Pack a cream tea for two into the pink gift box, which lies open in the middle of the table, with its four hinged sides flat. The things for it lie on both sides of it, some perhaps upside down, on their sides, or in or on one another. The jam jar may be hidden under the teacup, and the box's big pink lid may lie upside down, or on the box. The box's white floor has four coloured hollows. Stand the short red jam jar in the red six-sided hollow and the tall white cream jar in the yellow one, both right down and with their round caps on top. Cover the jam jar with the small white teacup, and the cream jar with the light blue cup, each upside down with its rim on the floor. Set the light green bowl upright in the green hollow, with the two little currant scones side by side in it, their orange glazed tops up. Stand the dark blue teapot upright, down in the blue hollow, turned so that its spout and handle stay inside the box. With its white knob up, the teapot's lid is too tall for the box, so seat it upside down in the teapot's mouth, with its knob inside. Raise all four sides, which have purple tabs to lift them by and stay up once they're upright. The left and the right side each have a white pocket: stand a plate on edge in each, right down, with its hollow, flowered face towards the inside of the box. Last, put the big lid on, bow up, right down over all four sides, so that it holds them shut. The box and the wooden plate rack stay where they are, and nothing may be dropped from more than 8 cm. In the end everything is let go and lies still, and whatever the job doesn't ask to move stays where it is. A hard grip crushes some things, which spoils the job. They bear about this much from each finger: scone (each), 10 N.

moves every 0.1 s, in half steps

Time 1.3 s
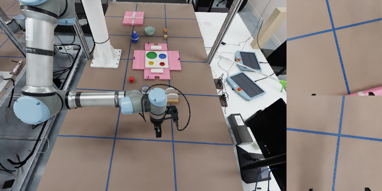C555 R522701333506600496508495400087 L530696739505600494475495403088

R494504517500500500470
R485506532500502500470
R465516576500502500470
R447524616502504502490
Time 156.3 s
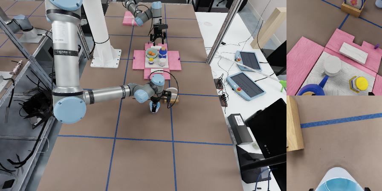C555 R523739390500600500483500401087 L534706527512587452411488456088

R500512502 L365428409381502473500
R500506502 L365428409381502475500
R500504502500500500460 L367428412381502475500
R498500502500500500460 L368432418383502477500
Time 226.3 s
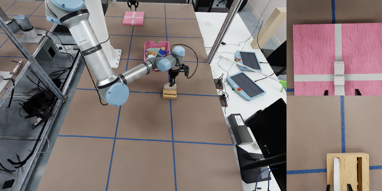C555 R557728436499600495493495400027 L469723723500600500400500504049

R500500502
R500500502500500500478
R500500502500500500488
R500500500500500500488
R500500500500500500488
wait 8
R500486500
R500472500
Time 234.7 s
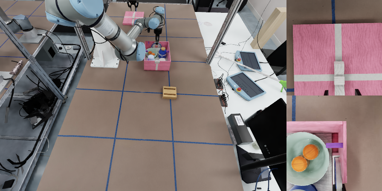C555 R534725562500600502502498600012 L469723723500600500400500504049

R500500500
hold
R502498502
R502496502
R502494502
R502492500
R500490500
R500488500
R502488502
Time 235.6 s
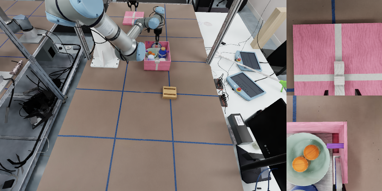C555 R534725561500600501503499600012 L469723723500600500400500504049

R502488504
R504490504
R504490504
R504490504502500500516
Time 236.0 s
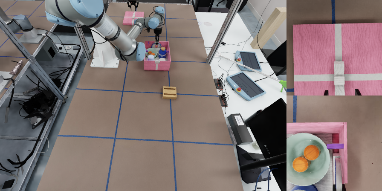C555 R534725561500600501503499600012 L469723723500600500400500504049

R504490504502500500516
R504490504502500500516
R504492504500500500516
R502492504500500500513
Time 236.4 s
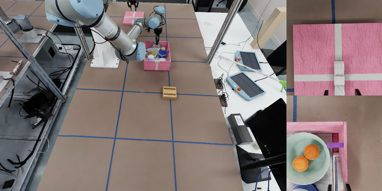C555 R534724561500600502503498600028 L469723723500600500400500504049

R500496504
hold
hold
R500504498
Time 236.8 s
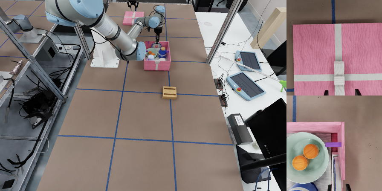C555 R534723562500600502503498600028 L469723723500600500400500504049

R500504498
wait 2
R498484498
R498466498
R504436476500490498537
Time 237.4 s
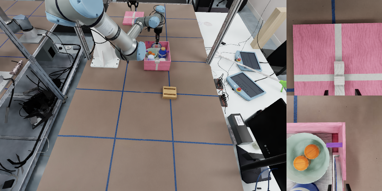C555 R534722562500600501503499600028 L469723723500600500400500504049

R510410453502482498537
R521410402502462498537
R530420354500446500537
R537436322500432500526
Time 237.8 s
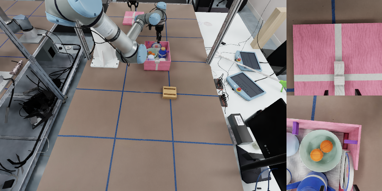C555 R536712552500600502489498599059 L469723723500600500400500504049

R539452299500424500511
R540468291500420500500
R540480287500418500500
R540494287500418500500
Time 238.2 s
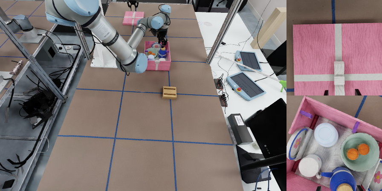C555 R541708528499600501458499591064 L469723723500600500400500504049

R540506289500420498500
R540520289500420498500
R540530291500420498500
R540542293500422500500
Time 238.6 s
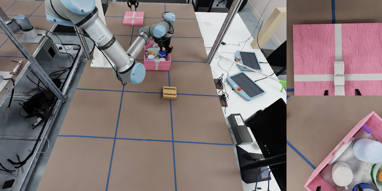C555 R546710503500600501430499572064 L469723723500600500400500504049

R541552295500422500500
R541566297500422500500
R539574299500422500500
R539588299500424498500
